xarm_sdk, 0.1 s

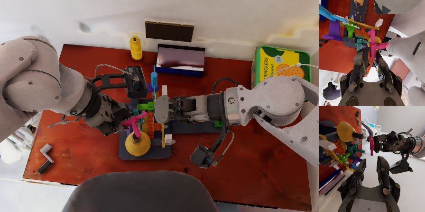R 352 -26 339, 4 92 -39, -8 39 92, 31. L 336 63 305, -5 -44 -90, -94 -27 19, 15. Camera 167 -24 852, 37 0 -93, 0 -100 0
right.set_servo_cartesian([352.3, -26.2, 339.5, 112.9, 5.1, 179.6])
right.set_gripper_position(222)
left.set_servo_cartesian([336.5, 63.3, 305.1, 168.0, -23.7, -69.0])
left.set_gripper_position(108)

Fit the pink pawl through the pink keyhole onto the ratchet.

right.set_servo_cartesian([352.1, -26.2, 339.4, 113.0, 5.2, 179.6])
right.set_gripper_position(227)
left.set_servo_cartesian([337.6, 63.4, 306.4, 168.3, -23.8, -69.1])
left.set_gripper_position(0)
